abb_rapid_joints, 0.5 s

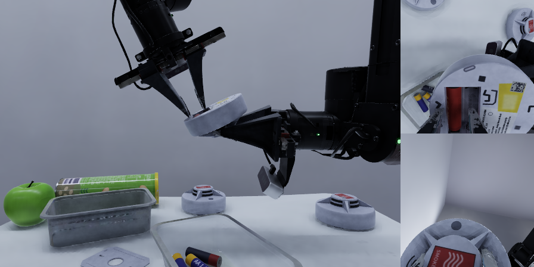R joints 13 125 43 88 -72 172, 344 -58 175, 9 100 3, -98 9 -20, 44. L joints -39 109 94 -50 11 -42, 340 -8 212, 16 -41 -89, 0 -91 42, 20. Camera -46 -30 183, 100 3 -4, 3 -100 -2
T_ROB_R: MoveAbsJ [13.3,124.7,43.2,88.0,-72.3,172.5], vmax, fine, tool0;
T_ROB_R: g_MoveTo 43.7;
T_ROB_L: MoveAbsJ [-38.8,109.1,94.4,-50.5,11.1,-42.2], vmax, fine, tool0;
T_ROB_L: g_MoveTo 20.3;

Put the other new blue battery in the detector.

T_ROB_R: g_MoveTo 0.0;
T_ROB_L: MoveAbsJ [-36.5,106.0,94.4,-54.3,12.2,-40.0], vmax, fine, tool0;
T_ROB_L: g_MoveTo 20.0;
